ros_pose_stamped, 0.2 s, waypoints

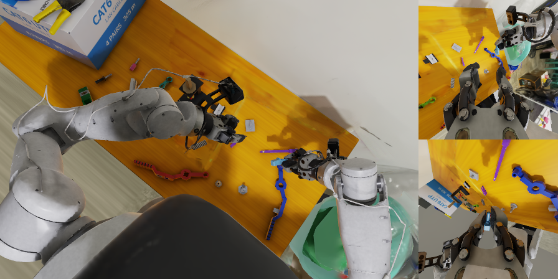R 463 -68 154, 1 60 -80, -52 -68 -52, 8. L 391 93 294, 47 -57 -67, -32 -82 48, 35. Camera 182 20 1039, 19 16 -97, 63 -78 0
right_pose: {position: {x: 0.4628, y: -0.0685, z: 0.1535}, orientation: {x: -0.913, y: 0.260, z: 0.079, w: 0.305}}
right_gripper: {position: 0.0080}
left_pose: {position: {x: 0.3912, y: 0.0925, z: 0.2943}, orientation: {x: 0.910, y: -0.085, z: 0.285, w: 0.289}}
left_gripper: {position: 0.0347}

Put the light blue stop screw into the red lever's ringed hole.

right_pose: {position: {x: 0.4558, y: -0.0544, z: 0.1641}, orientation: {x: -0.891, y: 0.296, z: 0.086, w: 0.332}}
right_gripper: {position: 0.0000}
left_pose: {position: {x: 0.3881, y: 0.0852, z: 0.2871}, orientation: {x: 0.909, y: -0.087, z: 0.278, w: 0.296}}
left_gripper: {position: 0.0337}
